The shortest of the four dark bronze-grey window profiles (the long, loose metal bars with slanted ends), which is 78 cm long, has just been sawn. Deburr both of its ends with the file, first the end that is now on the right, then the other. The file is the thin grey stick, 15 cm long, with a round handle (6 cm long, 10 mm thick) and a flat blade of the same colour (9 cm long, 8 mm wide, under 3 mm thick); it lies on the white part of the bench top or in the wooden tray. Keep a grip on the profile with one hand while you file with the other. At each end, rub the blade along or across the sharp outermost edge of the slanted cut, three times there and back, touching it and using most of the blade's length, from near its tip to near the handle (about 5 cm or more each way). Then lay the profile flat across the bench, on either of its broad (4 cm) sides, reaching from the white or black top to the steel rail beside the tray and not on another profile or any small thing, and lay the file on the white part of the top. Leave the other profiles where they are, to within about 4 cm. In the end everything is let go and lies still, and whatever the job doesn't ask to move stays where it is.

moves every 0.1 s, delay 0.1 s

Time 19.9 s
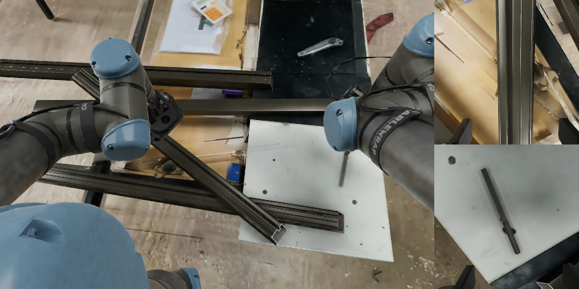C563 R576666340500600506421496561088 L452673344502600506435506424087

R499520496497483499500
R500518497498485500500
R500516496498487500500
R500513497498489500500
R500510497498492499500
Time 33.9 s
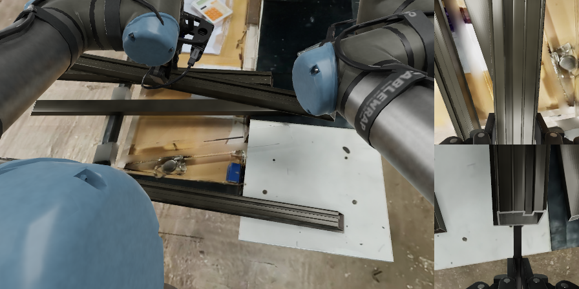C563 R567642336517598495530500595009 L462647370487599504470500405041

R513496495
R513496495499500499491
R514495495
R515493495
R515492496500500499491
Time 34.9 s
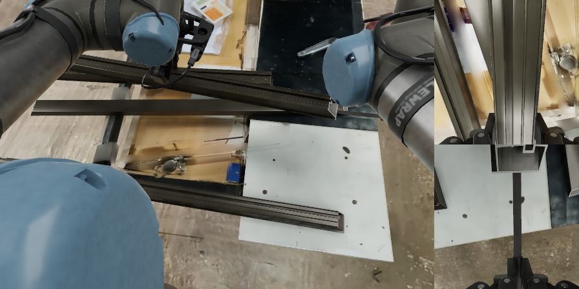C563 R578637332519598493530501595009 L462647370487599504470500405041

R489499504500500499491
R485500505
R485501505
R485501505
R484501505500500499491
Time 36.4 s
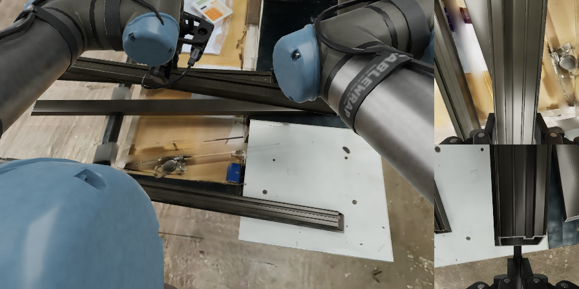C563 R561637337521597493530500595009 L462647370487599504470500405041

R510494497
R515493495500499499491
R515493495
R514494496
R512495496
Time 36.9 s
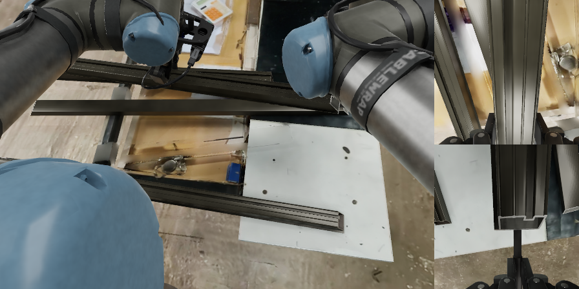C563 R565634336523597493529500596009 L462647370487599504470500405041

R512495496
R512494496500500499491
R511495497
R510496497
R509496498
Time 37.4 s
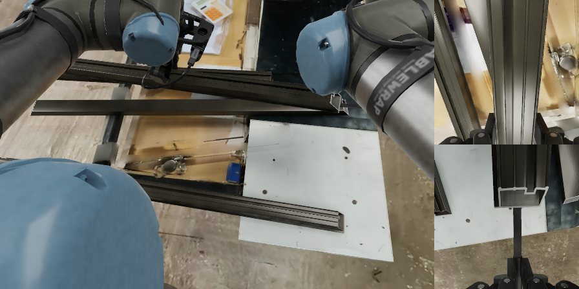C563 R570632334523597493529500596009 L462647370487599504470500405041

R508496498
R505497498
R507495498499500499491
R511492497
R514490497
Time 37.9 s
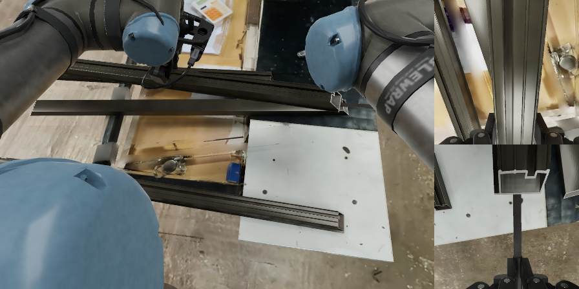C563 R573630333524597492530500596009 L462647370487599504470500405041

R514490496500500499491
R509493498
R505496499
hold
hold
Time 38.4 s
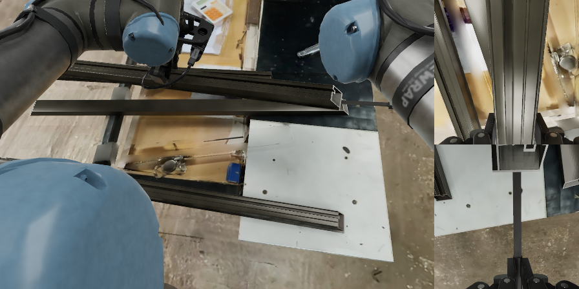C563 R577627332525597492530500596009 L462647370487599504470500405041

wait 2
L501495500500496500490
L501490500500493500490
L502483500500487500490
L503479499500485500490
L504475499500480500490
L504474498500478500490
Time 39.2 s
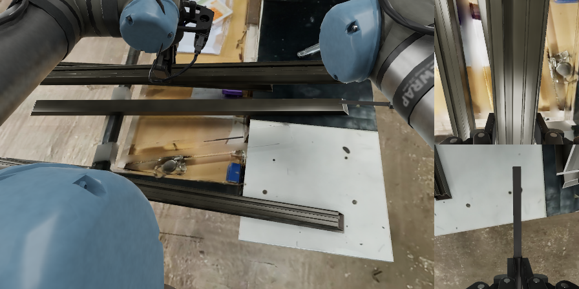C563 R577627332525597492530500596009 L463640370487599501489500401041

L504473499500477501490
L505473498500477501490
L505473499500477500490
L504475498500477500490
L504476499500477500490
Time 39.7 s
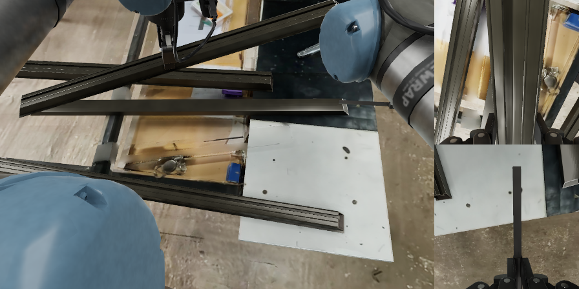C563 R577627332525597492530500596009 L464629369486599497522500402041

L504477499500477500490
L504479499500477500490
L504480499500477500490
L503483499500477500490
L503484499500477500490
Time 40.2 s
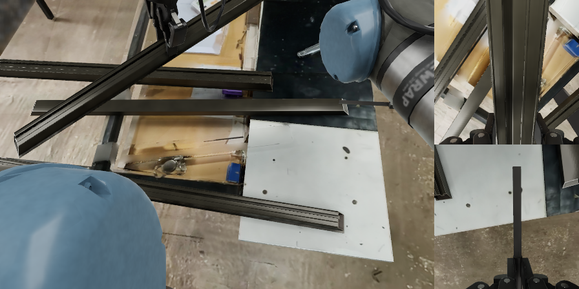C563 R577627332525597492530500596009 L466619368488599492556500417041

L503488499500477500490
L502490500500477500490
L501494500500477499490
L501495500500476499490
L501498500500476500490
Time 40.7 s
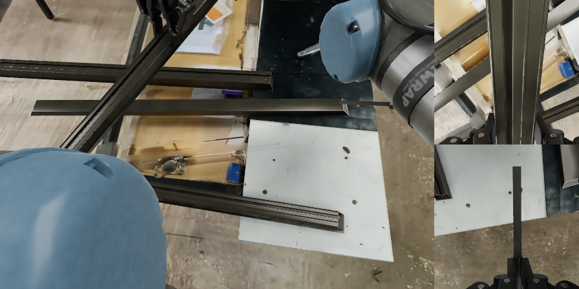C563 R577627332525597492530500596009 L467614368492599489582500442041

L501499500500477500490
L500501500500477500490
L500500500500477500490
L500500500500476500490
L500500500500477500490
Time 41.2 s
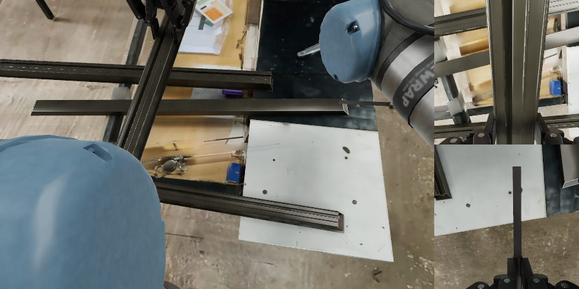C563 R577627332525597492530500596009 L467614368496599487597500476041

L500501500500477500490
L500500499499477500490
L500500499499477499490
L501500500500477499490
L501500500500477500490
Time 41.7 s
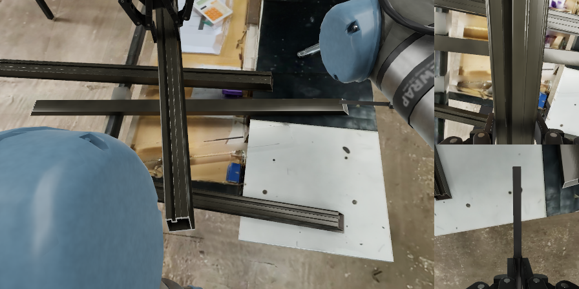C563 R577627332525597492530500596009 L467614368502599486599500512041

L501500500500476500490
L500499500500476500490
L500499500500477500490
L500499500500477500490
L500500500500477500490
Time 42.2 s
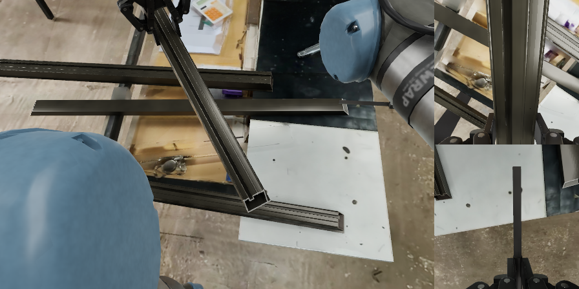C563 R577627332525597492530500596009 L467614368507599487586501550041

L500500500501476500490
L500499500501477500490
L500499499500477500490
L501499500500477500490
L501499500500477500490
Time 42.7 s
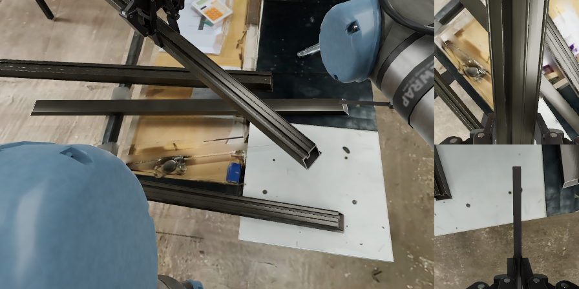C563 R577627332525597492530500596009 L467614368510599491565501576041

L501499500501477500490
L500499500500479499490
L500500500500481499490
L500499500500486500490
L500499500500489500490
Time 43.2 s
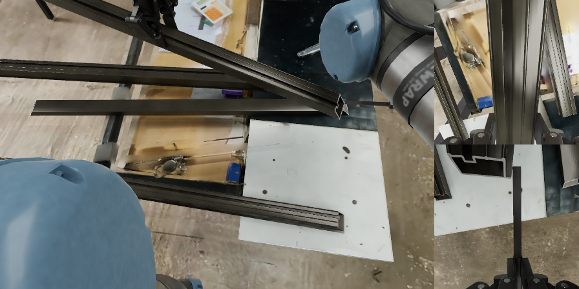C563 R577627332525597492530500596009 L467614368513599494537500593041

L500499500500494500490
hold
hold
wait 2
R501504501502500506491
R502507503504500512491
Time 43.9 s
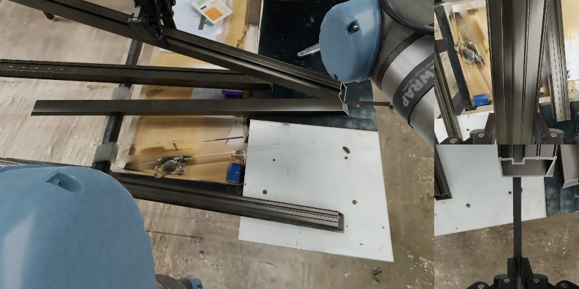C563 R577627332524597492530500596009 L467614368513599495530500595041

R503510503505500516491
R502509503504500516491
R503503501502500510491
R503496499501500504491
R502494499
